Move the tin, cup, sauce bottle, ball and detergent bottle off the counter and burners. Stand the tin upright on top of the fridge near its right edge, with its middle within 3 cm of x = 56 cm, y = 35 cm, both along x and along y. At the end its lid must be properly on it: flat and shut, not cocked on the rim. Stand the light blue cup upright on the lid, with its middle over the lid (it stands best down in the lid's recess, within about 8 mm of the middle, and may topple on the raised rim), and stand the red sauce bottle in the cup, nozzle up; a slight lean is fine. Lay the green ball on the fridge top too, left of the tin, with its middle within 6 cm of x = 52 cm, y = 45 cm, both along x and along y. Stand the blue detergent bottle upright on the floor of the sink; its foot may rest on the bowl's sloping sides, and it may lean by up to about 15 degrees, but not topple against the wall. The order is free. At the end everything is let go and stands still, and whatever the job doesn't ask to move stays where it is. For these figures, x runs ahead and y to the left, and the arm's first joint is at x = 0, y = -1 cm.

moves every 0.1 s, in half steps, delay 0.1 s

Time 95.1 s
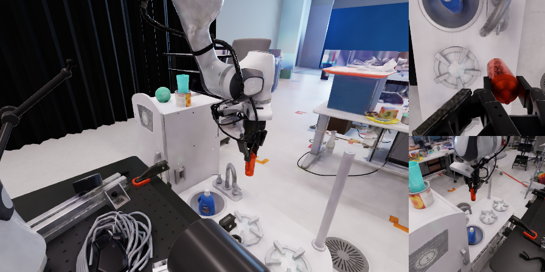C525 R545589406500600500573499568034e472449351

R439312501
R437316509
R435318513
R432322520
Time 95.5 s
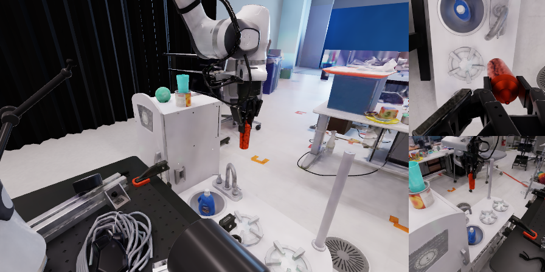C525 R537559409500600499574501568034e461430343

R431324526
R428330533
R425334539
R420340548
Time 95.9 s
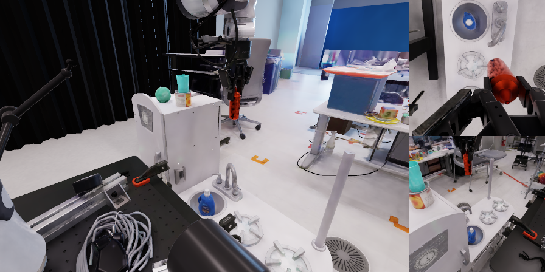C525 R526533414500600499574501568034e452419334

R419344556
R417350569
R414358577
R408370592
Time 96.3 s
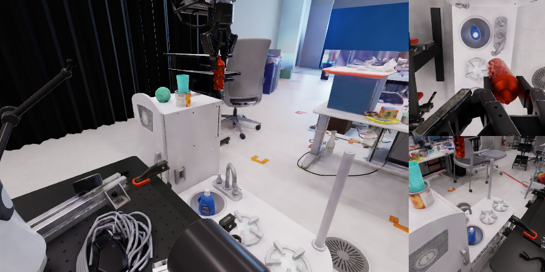C525 R512511422499600499574501567034e446414328

R404382603
R397404616
R395424624
R402470621
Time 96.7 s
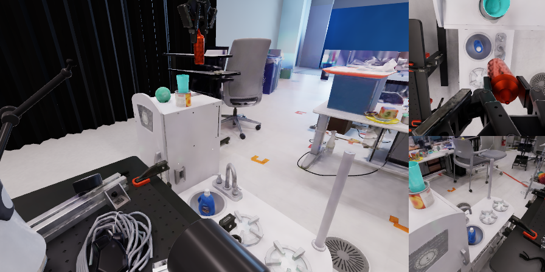C525 R495494435499600500574501567034e442413329

R412512618
R445554593
R470578569
R495574549
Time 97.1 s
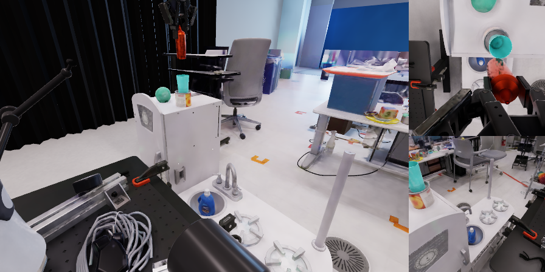C525 R482498446500600498574502567034e440416335

R506560542
R507534535508498499490
R507516531510498501490
R504504528510498501490
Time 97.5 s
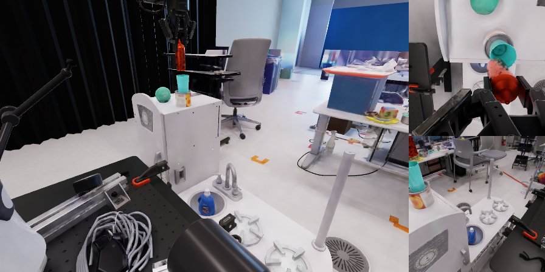C525 R483506447500600496574503567034e440419339

R504500528510498501490
R504500526510498501490
R504500526510498501490
R501502520506498501490
